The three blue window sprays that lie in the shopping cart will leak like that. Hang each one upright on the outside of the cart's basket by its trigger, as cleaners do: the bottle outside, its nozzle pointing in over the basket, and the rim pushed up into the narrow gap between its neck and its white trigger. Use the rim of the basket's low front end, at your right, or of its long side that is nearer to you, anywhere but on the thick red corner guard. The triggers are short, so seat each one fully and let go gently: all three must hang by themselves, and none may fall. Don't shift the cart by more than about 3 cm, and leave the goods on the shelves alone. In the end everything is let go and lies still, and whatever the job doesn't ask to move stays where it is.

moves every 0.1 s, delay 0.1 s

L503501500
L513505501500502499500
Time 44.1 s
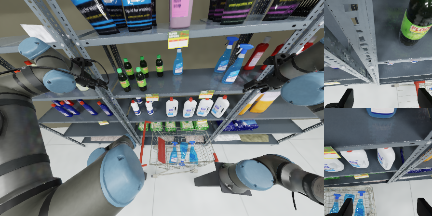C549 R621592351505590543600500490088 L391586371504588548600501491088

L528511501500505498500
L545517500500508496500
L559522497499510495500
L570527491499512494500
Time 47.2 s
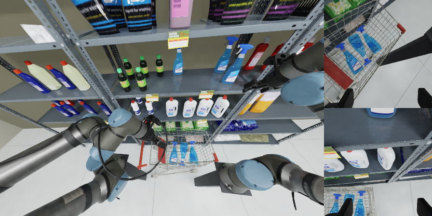C549 R621592351505590543600500490088 L490636298547588502565467432088

L530493529496495504500
L536497533496494504500
L541500537496494505500
L546507539496494505500
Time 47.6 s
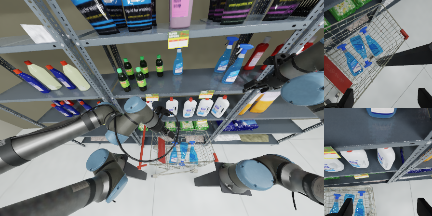C549 R621592351505590543600500490088 L501634309543590501571467438088

L551513540495494506500
L556522541495493506500
L560531542496492506500
L563541541497492506500
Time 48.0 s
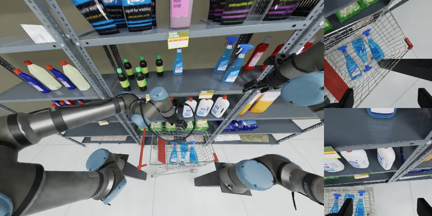C549 R621592351505590543600500490088 L520639323536593498578469446088

L565551538497492507500
L566561535496492507500
L566572531497492507500
L564582526497492507500
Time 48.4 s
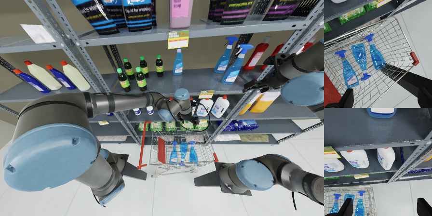C549 R621592351505590543600500490088 L543658337528596498586474456088

L560591520498492508500
L555598515498492507500
L550605509499492507500
L544610502499492507500
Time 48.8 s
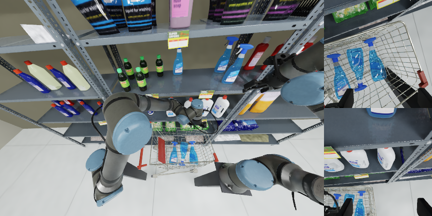C549 R621592351505590543600500490088 L565691344520598497592481465088

L537612497499492507500
L529612492500493506500
L521612488500493506500
L514609484501494506500
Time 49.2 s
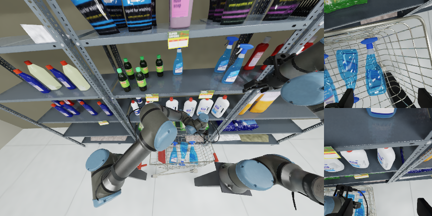C549 R621592351505590543600500490088 L578731343512599498596488474088

L508605481500494506500
L502598479501495505500
L497591479501495504500
L493582480501495504500
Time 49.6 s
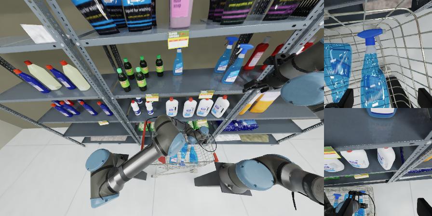C549 R621592351505590543600500490088 L580768336505600499598495481088

L491572481501496503500
L491560483501496503500
L490548486501497502500
L493534490
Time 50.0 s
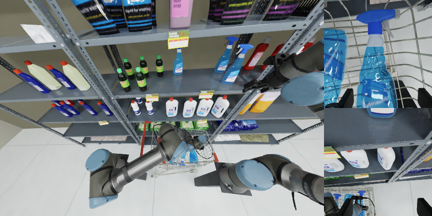C549 R621592351505590543600500490088 L577793329501600501599499487088

L495521494
L498509497
L499503499
hold
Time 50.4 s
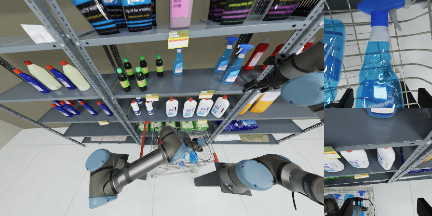C549 R621592351505590543600500490088 L576800327501600501599500488088

hold
hold
R500500500500492496462 L499504500
R500500500499484492462 L498508500500501501500
R500500500499477489463 L497511500
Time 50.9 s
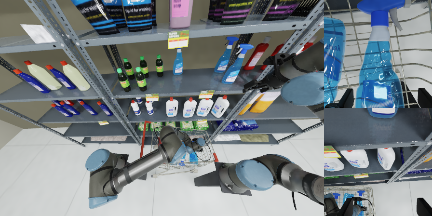C549 R621592351505590543600497495079 L575801327500600501599500488088

R500500500499479490479 L497510501
R500500500499479490494 L497510500499501500500
R500500500499479490500 L498510501
R500500500498478489500 L497511501
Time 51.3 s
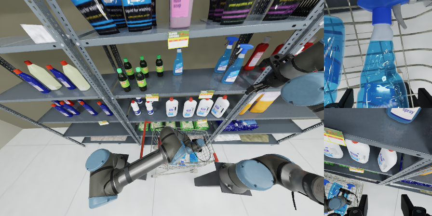C549 R621592351505590543596484522050 L574805327500600501599500486088

R500500500499479490500 L497510501500501501500
R500500500499478490500 L499510501
R500500500499477489500 L500510501
R500500500499477489500 L500510500
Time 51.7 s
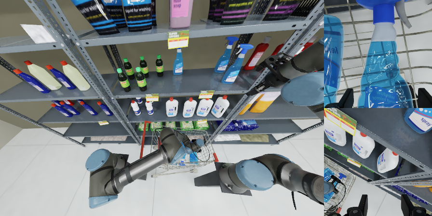C549 R621592351504590543584473547050 L574808327499600500599501485088

R500500500499480490500 L499509500
R500500500499479490500 L500508500
R500500500498477489500 L500507500
R500500500498475488500 L500506500
